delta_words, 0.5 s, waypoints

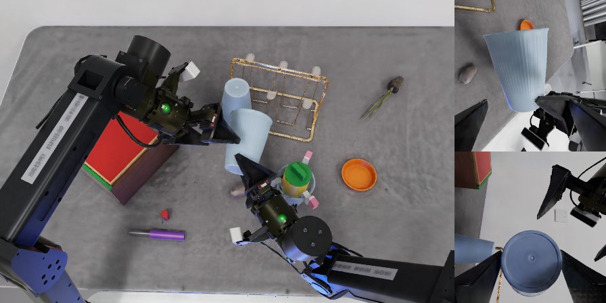R 11 636 286, -54 -7 84, -4 -99 -12, 62. L -31 583 310, 74 67 -8, 61 -71 -35, 90. Camera 864, -2 90 44, 100 3 0

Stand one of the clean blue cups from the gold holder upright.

R left 8 up 10 near 9 tipaway 10 tipright 4 close 41 L right 0 open 1
